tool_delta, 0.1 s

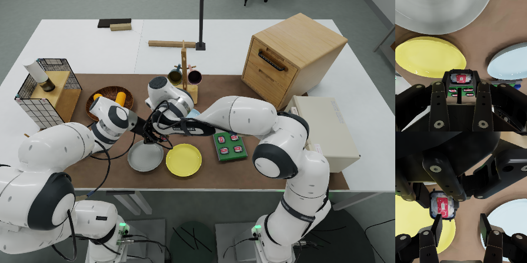R -138 907 572, -1 100 1, -4 -1 100, 53. L -167 919 546, 65 76 2, -3 0 100, 37. Camera 1037, 1 85 53, 100 -2 0

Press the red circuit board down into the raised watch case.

R506503503501498501499 L500500500500500500463
